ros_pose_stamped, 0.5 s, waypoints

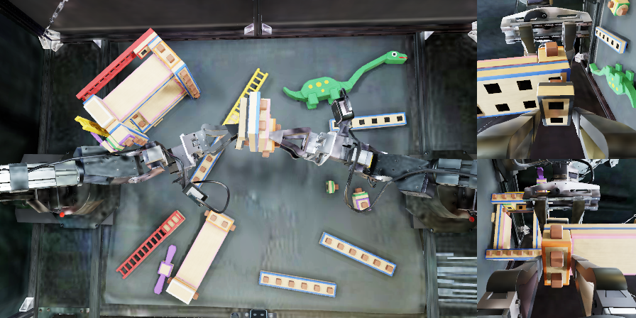R 106 -30 222, 29 96 0, 1 -1 100, 31. L 117 45 225, 33 -94 -10, 3 11 -99, 30. Camera -6 5 862, 10 6 -99, 0 -100 -6
right_pose: {position: {x: 0.1060, y: -0.0296, z: 0.2222}, orientation: {x: 0.110, y: 0.697, z: 0.701, w: 0.100}}
right_gripper: {position: 0.0308}
left_pose: {position: {x: 0.1167, y: 0.0448, z: 0.2252}, orientation: {x: -0.100, y: 0.733, z: -0.658, w: 0.137}}
left_gripper: {position: 0.0304}

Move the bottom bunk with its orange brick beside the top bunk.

right_pose: {position: {x: 0.1005, y: -0.0278, z: 0.2188}, orientation: {x: 0.102, y: 0.703, z: 0.697, w: 0.096}}
right_gripper: {position: 0.0000}
left_pose: {position: {x: 0.1113, y: 0.0448, z: 0.2222}, orientation: {x: -0.141, y: 0.702, z: -0.679, w: 0.162}}
left_gripper: {position: 0.0000}
